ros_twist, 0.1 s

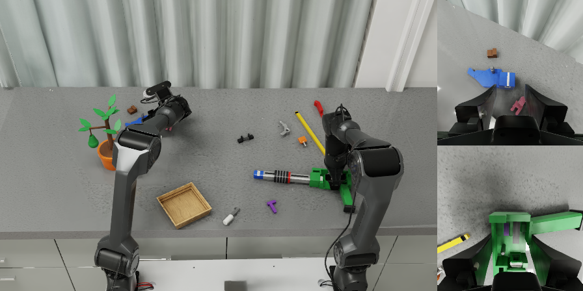R 266 -296 30, -1 -14 -99, -99 16 -1, 58. L 526 219 48, 64 33 -70, 50 -87 5, 49. Camera -653 64 1065, 71 -2 -70, -2 -100 0

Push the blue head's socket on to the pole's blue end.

right_twist: {linear: {x: 0.000, y: 0.000, z: 0.000}, angular: {x: 0.00, y: 0.00, z: 0.00}}
right_gripper: {position: 0.018}
left_twist: {linear: {x: -0.005, y: -0.001, z: 0.002}, angular: {x: 0.00, y: 0.00, z: 0.00}}
left_gripper: {position: 0.050}
